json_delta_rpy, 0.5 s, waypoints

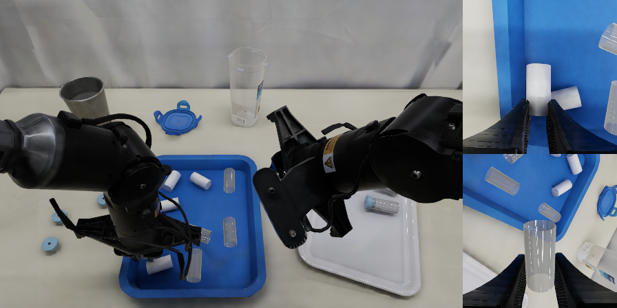R 292 -83 166, 49 34 -81, 65 47 59, 22. L 237 116 51, 5 12 -99, 1 -99 -12, 14. Camera 19 -16 506, 68 0 -73, 1 -100 1

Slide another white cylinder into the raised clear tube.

{"right": {"rotation": {"roll": 0.0, "pitch": 0.0, "yaw": 0.1}, "grip": 0.00}, "left": {"position": {"x": -22.7, "y": -51.1, "z": 49.2}, "rotation": {"roll": -26.1, "pitch": 9.7, "yaw": -25.2}, "grip": 0.11}}
